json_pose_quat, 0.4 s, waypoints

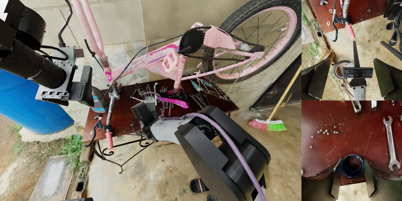R 421 88 19, 81 13 -58, 16 -99 0, 42. L 268 274 313, 46 1 -89, 1 -100 0, 87. Camera 54 -2 558, 68 14 -72, 13 -99 -7
{"right": {"position": [0.421, 0.088, 0.019], "rotation": [0.037, -0.885, -0.070, -0.459], "gripper": 0.042}, "left": {"position": [0.268, 0.274, 0.313], "rotation": [0.003, -0.971, -0.007, -0.239], "gripper": 0.087}}

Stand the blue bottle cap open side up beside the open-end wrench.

{"right": {"position": [0.423, 0.085, 0.019], "rotation": [0.033, -0.883, -0.066, -0.463], "gripper": 0.031}}
